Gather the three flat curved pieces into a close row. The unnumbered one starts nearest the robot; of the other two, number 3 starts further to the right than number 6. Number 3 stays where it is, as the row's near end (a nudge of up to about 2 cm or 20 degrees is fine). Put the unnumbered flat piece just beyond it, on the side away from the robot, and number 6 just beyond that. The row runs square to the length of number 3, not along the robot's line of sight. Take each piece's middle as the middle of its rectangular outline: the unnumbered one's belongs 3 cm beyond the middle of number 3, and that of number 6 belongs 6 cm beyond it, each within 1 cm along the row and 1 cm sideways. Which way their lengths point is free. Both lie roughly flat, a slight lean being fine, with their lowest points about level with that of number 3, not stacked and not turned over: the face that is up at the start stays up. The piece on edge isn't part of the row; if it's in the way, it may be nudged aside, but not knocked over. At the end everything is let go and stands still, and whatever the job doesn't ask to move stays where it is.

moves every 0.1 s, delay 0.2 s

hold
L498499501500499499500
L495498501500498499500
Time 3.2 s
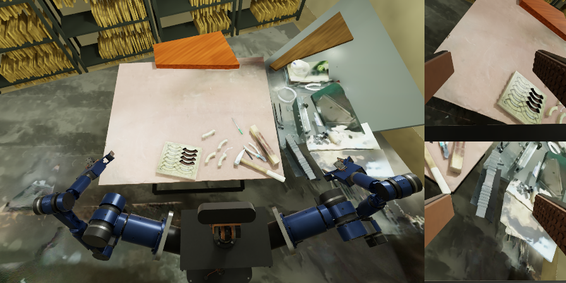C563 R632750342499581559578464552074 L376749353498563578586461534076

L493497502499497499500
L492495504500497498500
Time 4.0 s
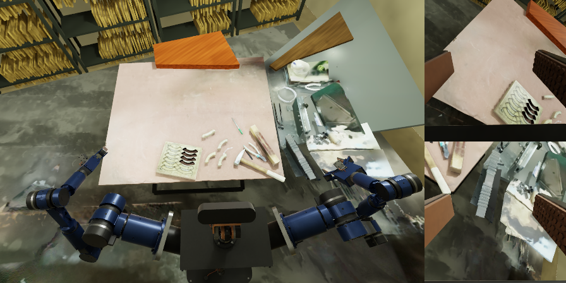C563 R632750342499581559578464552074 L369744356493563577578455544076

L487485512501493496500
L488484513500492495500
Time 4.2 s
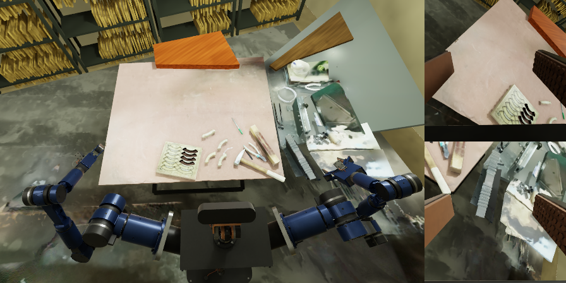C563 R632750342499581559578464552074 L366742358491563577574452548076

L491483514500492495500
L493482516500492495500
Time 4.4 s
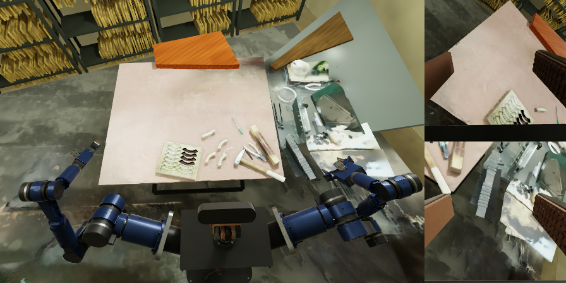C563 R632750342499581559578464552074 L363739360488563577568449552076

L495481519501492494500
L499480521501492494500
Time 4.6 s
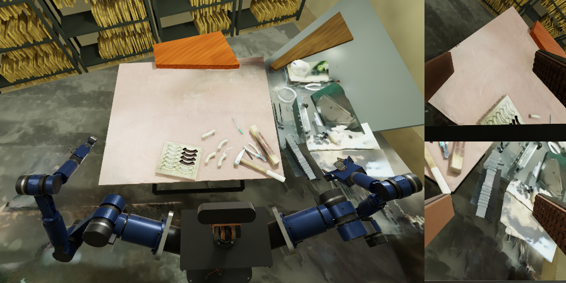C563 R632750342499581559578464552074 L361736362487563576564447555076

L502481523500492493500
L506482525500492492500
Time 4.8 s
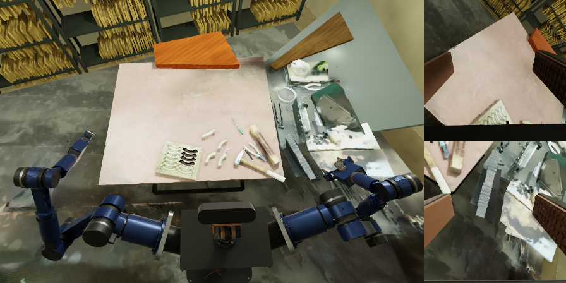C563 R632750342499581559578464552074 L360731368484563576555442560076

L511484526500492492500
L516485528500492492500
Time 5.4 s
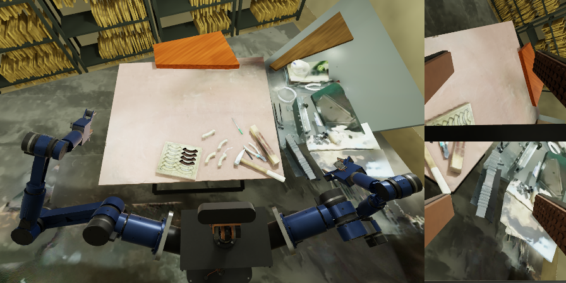C563 R632750342499581559578464552074 L367720386483565574530432567076

L540502533498493490500
L544507531498493490500
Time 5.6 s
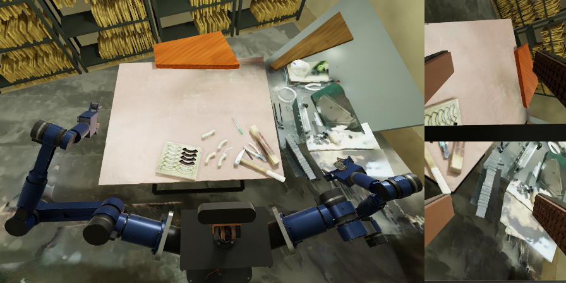C563 R632750342499581559578464552074 L373719393484566573519429568076

L550512530498493489500
L554517528497493489500
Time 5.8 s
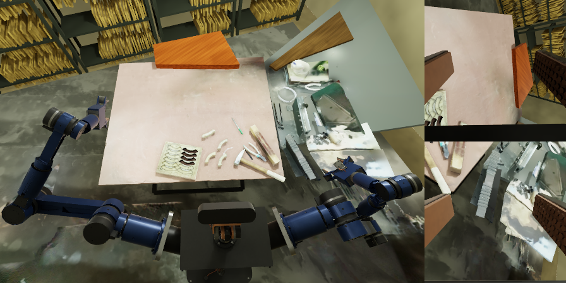C563 R632750342499581559578464552074 L379719398485567572512429569076

L557523525496492489500
L560528522496492489500
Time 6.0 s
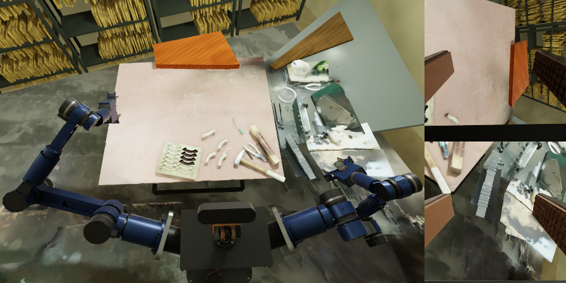C563 R632750342499581559578464552074 L392723407487570570498429570076

L562533518495493488500
L563537513494493488500
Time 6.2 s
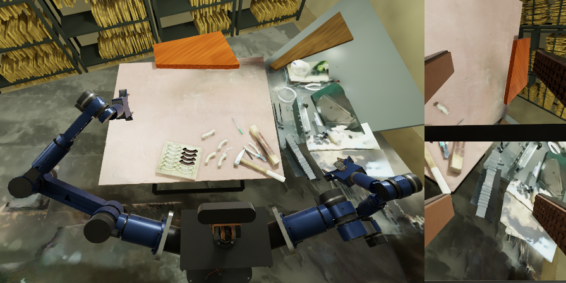C563 R632750342499581559578464552074 L404728413489572568487431571076

L562540508494492489500
L563543504494492489500
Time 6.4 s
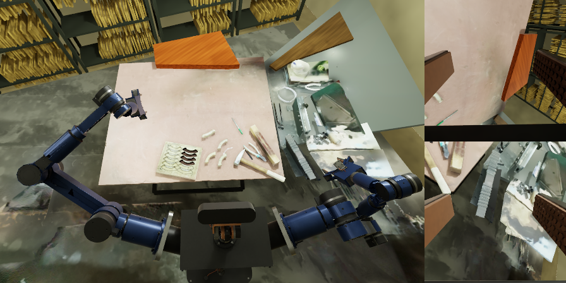C563 R632750342499581559578464552074 L417735417493576565476435572076

L564547499493492489500
L563549494493492490500
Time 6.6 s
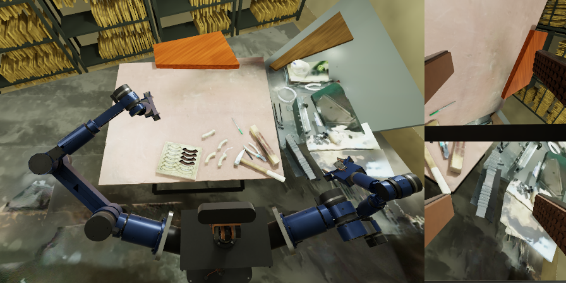C563 R632750342499581559578464552074 L430743419496579562465441573076

L562550489492492490500
L560550484492492490500
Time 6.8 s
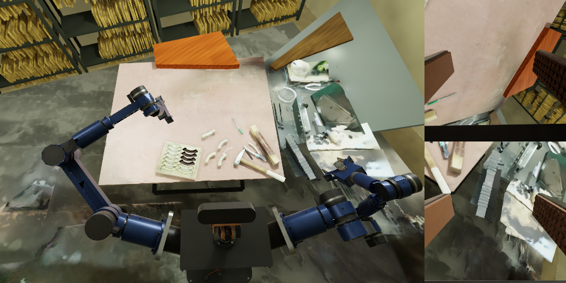C563 R632750342499581559578464552074 L444753419499582558455448572076

L557549480492491491500
L555549476492491492500
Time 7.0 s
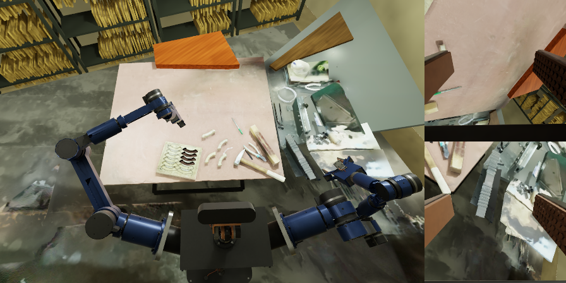C563 R632750342499581559578464552074 L457764418502585553446456572076

L553546473492492492500
L549545471491492493500
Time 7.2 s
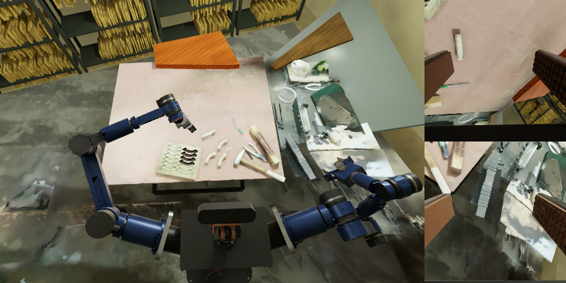C563 R632750342499581559578464552074 L469774414505587549437465570076

L545543469492493493500
L543539468493493494500
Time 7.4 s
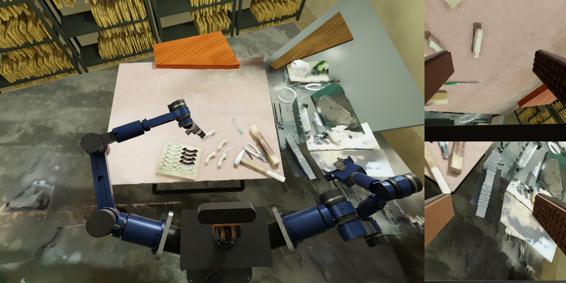C563 R632750342499581559578464552074 L480784409508590544431473567076

L538536467492493495500
L535532468493494495500
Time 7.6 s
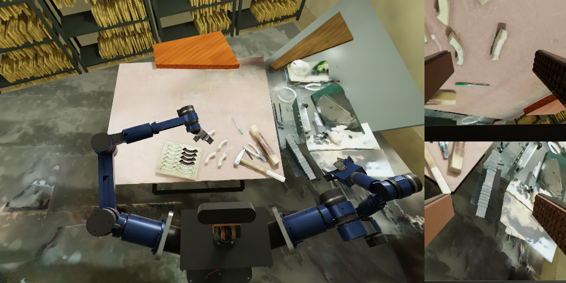C563 R632750342499581559578464552074 L487791404510591540427479565076

L530529470494494496500
L526525472494494497500
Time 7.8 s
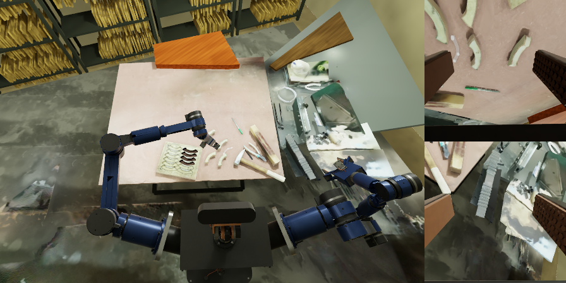C563 R632750342499581559578464552074 L498800396512593535421488561076

L523521475495495497500
L519517478496496497500
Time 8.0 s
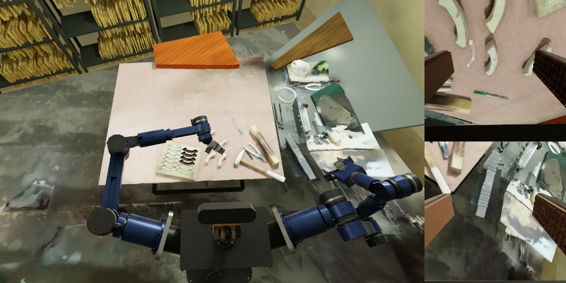C563 R632750342499581559578464552074 L503805392514594532419492558076

L514513483496497498500
L509509488497498499500
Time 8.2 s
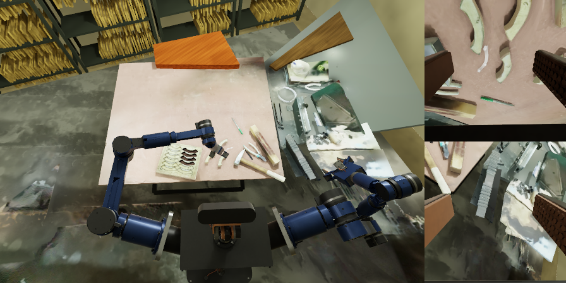C563 R632750342499581559578464552074 L509810386515595529416497554076

L506505493
L502501498
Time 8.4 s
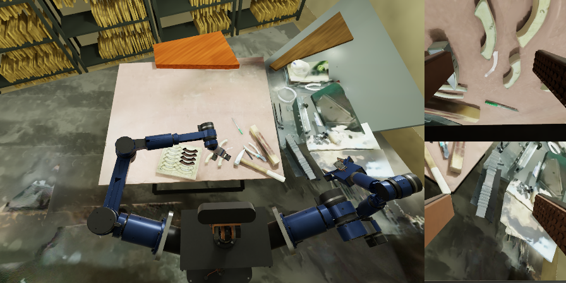C563 R632750342499581559578464552074 L511812383516595527415499553076

hold
hold
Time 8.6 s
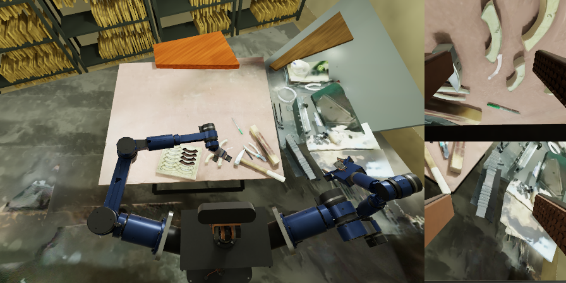C563 R632750342499581559578464552074 L512814381516595526415500552076

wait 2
L501504502500500500463
L501509504500500500463
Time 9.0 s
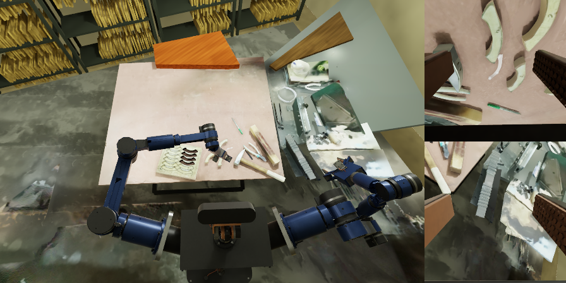C563 R632750342499581559578464552074 L512814381516595526415500552076

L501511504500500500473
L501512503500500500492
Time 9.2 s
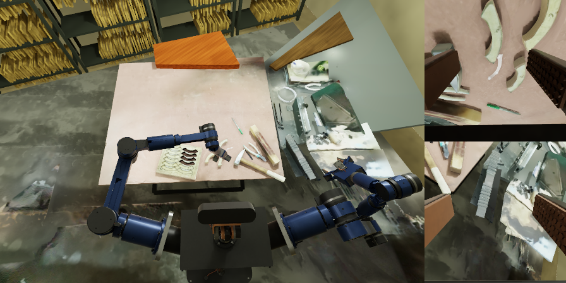C563 R632750342499581559578464552074 L513815382516595526414500552057

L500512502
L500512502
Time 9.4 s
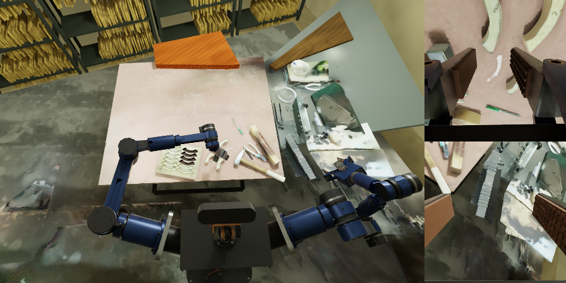C563 R632750342499581559578464552074 L513817383516595526414500552036

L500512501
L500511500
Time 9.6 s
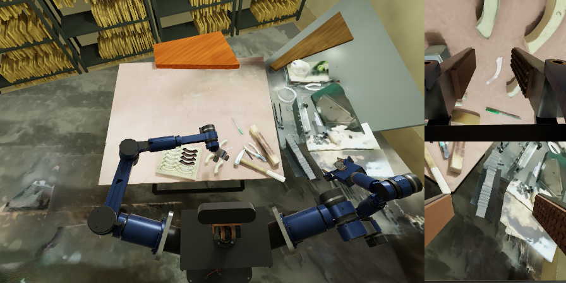C563 R632750342499581559578464552074 L513819384516595526414500552037

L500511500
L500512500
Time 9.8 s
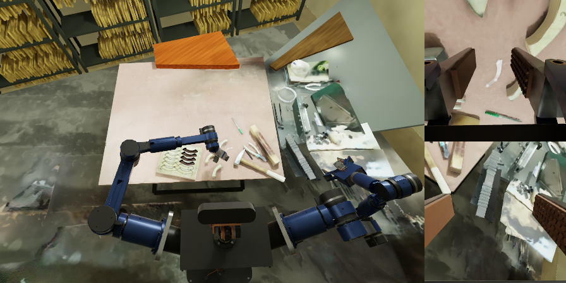C563 R632750342499581559578464552074 L513822384516595526414500552037

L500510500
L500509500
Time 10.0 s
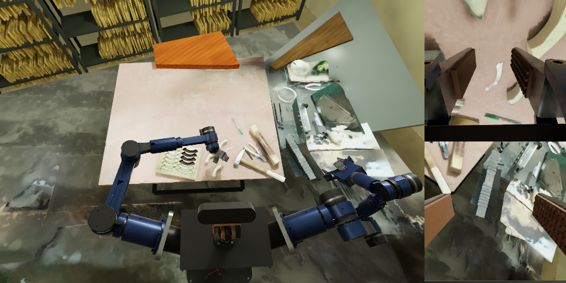C563 R632750342499581559578464552074 L513824384516595526414500552037

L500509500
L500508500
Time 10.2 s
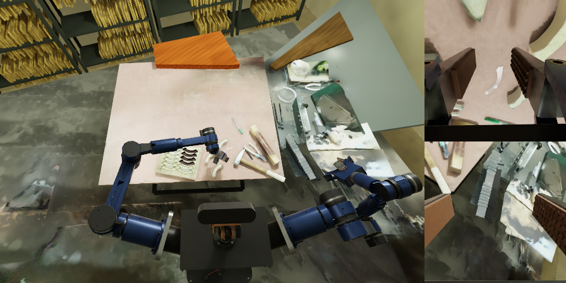C563 R632750342499581559578464552074 L513826384516595526414500552037

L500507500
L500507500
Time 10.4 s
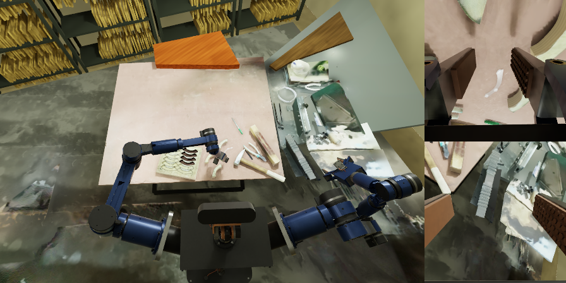C563 R632750342499581559578464552074 L513828384516595526414500552037

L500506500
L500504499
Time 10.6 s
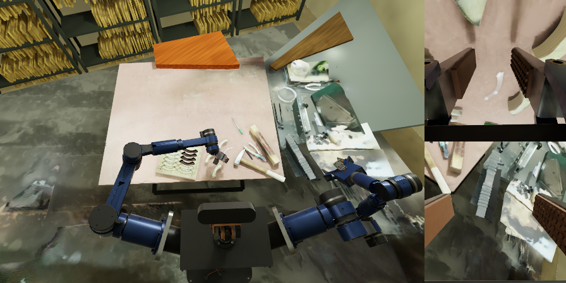C563 R632750342499581559578464552074 L513830384516595526414500552037

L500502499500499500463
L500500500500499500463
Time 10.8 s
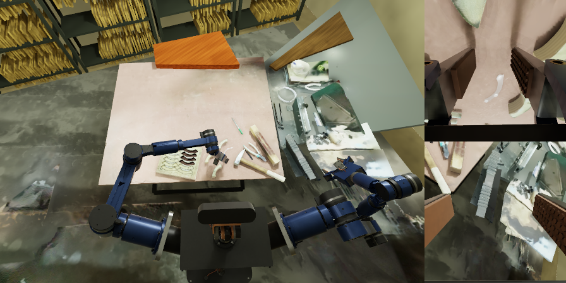C563 R632750342499581559578464552074 L513831384516595526414500552037

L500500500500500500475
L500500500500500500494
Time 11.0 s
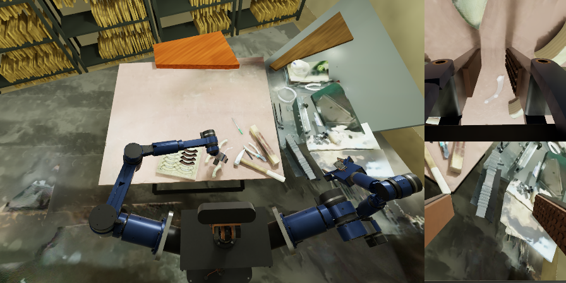C563 R632750342499581559578464552074 L513831384516595526414500552026

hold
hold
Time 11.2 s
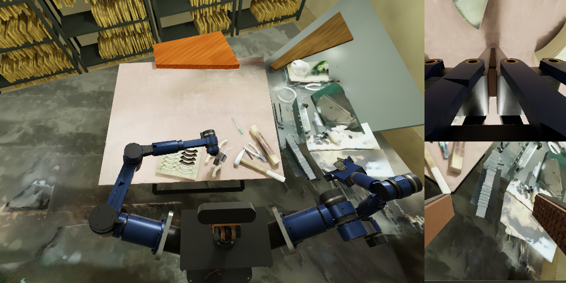C563 R632750342499581559578464552074 L513831384516595526414500551000

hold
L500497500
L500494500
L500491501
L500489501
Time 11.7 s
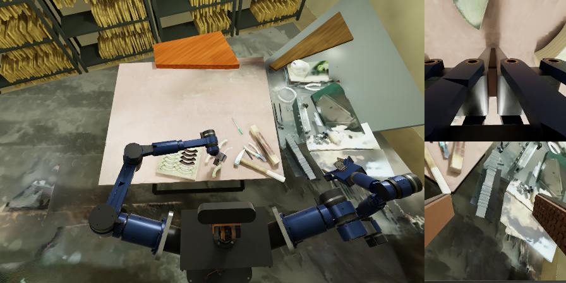C563 R632750342499581559578464552074 L513831384516595526414500552000

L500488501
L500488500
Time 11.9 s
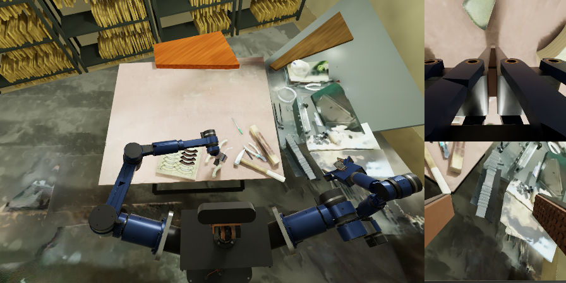C563 R632750342499581559578464552074 L514829383516595526414501552000

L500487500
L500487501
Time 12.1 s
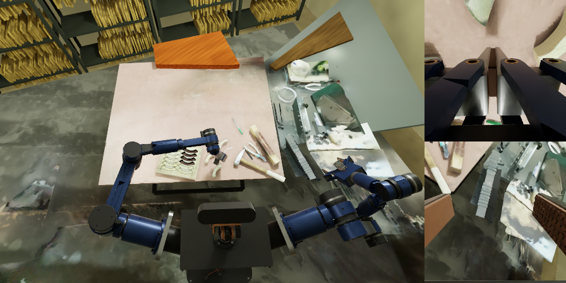C563 R632750342499581559578464552074 L514827383516595526414501552000

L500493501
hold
